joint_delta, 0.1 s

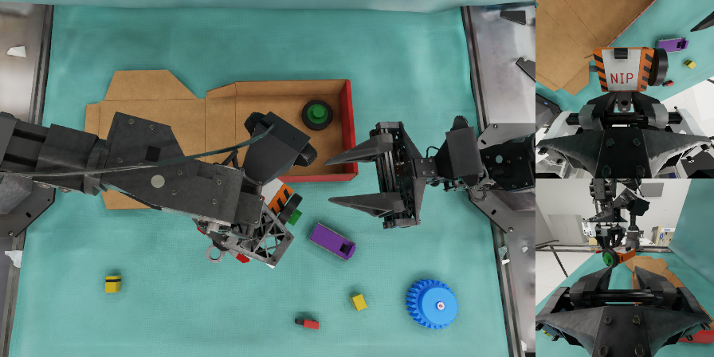R joints 7 5 72 3 -79 0, -31 -105 168, -7 100 2, 100 7 -1, 48. L joints -12 16 -3 -1 77 -67, -93 43 160, -2 0 -100, -58 -82 1, 28. Camera -140 10 680, 21 -2 -98, -1 -100 2

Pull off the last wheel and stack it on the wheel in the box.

R495520486499501500499 L496548433505521265472
